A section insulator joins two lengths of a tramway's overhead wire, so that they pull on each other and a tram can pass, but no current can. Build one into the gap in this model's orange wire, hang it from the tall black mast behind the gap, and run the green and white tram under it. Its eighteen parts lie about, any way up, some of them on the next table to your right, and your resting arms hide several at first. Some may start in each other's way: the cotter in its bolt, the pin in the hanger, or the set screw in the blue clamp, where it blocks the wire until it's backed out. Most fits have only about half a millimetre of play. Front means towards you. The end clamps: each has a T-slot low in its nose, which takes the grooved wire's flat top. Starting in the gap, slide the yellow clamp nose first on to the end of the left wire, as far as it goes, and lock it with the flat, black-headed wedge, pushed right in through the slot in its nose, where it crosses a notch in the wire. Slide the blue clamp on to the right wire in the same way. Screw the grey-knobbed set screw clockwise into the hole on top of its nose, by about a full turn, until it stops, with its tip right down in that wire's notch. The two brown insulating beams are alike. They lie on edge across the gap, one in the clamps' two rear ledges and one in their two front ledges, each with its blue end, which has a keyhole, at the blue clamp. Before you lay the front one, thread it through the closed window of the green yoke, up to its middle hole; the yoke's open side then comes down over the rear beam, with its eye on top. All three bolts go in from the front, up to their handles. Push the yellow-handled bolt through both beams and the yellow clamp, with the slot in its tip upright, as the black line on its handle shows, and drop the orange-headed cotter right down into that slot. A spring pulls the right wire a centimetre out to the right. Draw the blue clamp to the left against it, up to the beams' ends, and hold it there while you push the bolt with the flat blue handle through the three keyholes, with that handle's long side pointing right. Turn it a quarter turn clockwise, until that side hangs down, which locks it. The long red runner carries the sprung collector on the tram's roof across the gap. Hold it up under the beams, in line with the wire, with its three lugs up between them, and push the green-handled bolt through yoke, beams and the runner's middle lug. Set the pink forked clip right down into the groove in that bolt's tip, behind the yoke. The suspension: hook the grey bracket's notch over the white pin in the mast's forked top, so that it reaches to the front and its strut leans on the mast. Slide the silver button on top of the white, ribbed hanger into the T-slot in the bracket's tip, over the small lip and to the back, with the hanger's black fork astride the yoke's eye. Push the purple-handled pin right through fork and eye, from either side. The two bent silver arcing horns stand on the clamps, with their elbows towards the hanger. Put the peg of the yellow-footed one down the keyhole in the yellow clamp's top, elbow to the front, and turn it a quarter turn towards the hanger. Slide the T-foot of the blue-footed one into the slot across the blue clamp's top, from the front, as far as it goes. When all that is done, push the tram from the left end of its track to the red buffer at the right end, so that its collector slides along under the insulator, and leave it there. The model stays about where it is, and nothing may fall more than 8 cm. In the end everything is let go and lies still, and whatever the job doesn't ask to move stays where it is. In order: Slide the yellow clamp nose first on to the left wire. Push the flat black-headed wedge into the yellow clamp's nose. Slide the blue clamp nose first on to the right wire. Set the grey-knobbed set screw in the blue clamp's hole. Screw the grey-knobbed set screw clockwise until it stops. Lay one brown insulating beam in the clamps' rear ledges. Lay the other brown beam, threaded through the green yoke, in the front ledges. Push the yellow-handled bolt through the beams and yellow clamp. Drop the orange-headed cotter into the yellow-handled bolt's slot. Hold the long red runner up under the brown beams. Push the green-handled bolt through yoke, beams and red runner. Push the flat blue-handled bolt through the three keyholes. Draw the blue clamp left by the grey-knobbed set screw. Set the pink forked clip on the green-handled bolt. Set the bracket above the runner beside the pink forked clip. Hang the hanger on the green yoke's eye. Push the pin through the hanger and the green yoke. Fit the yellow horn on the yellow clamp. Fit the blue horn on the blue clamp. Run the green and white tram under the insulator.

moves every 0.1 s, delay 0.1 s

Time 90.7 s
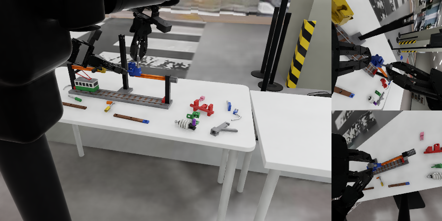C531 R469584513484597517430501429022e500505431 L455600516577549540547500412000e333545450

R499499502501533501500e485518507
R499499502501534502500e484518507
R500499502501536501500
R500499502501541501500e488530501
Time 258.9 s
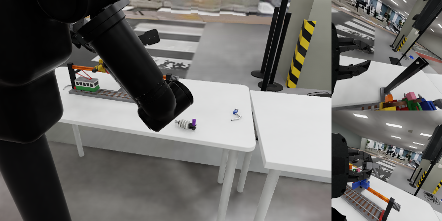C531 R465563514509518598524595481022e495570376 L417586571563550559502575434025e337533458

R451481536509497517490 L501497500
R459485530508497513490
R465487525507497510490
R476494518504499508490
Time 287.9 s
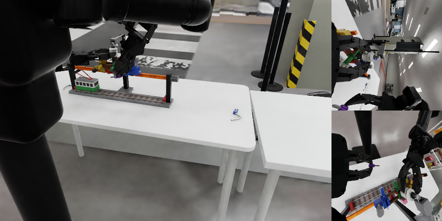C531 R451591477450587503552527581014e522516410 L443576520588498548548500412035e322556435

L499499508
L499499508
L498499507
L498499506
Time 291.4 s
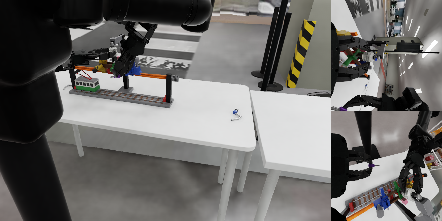C531 R451591477450587503552527581014e522516410 L442576520587498549549500413035e321556435

L500501495
L501501496
L501501497
L501501497
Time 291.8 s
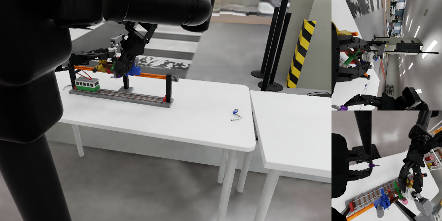C531 R451591477450587503552527581014e522516410 L442576520587498549549500413035e321556435

L501501497
L501501497
L501501497
L501501497
L501501498
L501501499
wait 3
L501500499499500500490
L501499498498500501490
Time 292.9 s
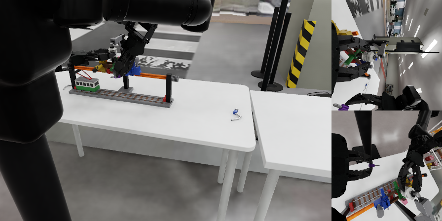C531 R451591477450587503552527581014e522516410 L442576519587498549549500413035e321556435

L501499498498500501490
L500498499498501501490
L500498501
L501497503
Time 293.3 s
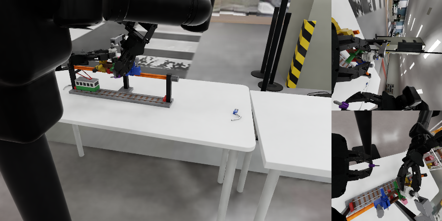C531 R451591477450587503552527581014e522516410 L442577519588501548548498413035e320556435

L501498504
L501499504
L501499505
L501498505
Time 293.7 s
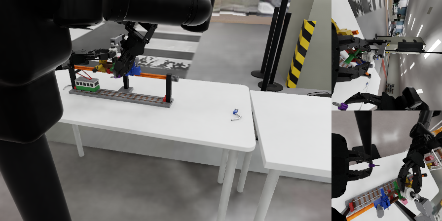C531 R451591477450587503552527581014e522516410 L443576519588501548548498412035e320555436

L500498505
L500499506
L500499505
L499499505
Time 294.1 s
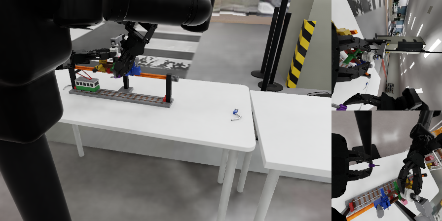C531 R451591477450587503552527581014e522516410 L443576520588501547547498412035e321555436

L499499504
L499499504
L499499504
L499499504
L499499504
L499499504
L499499504
L499499504
L499499504
L499499504
L499499504
L499499503
L498499503
L498499502
L498499501
L498500501
hold
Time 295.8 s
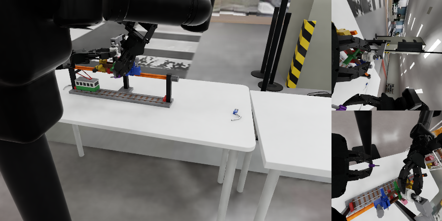C531 R451591477450587503552527581014e522516410 L443576520588501548548498412035e321555436

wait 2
L499500499
L499500497
L499501496
L499501495
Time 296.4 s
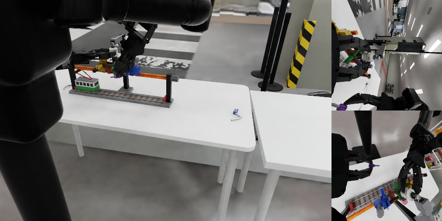C531 R451591477450587503552527581014e522516410 L443576519588501548548498412035e320555436

L499501497
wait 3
L500499500
L500498501
L500498503
L501498504
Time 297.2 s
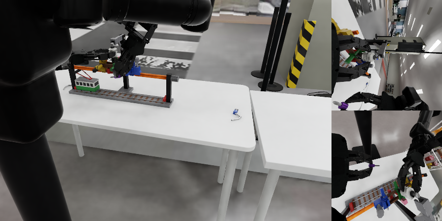C531 R451591477450587503552527581014e522516410 L442576519588501548548498412035e320555435

L501498505
L501498504
L501499505
L501499505
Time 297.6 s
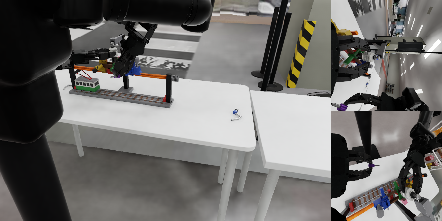C531 R451591477450587503552527581014e522516410 L443576520588501548548498412035e321555436

L501498505
L500498506
L499498506
L499498505
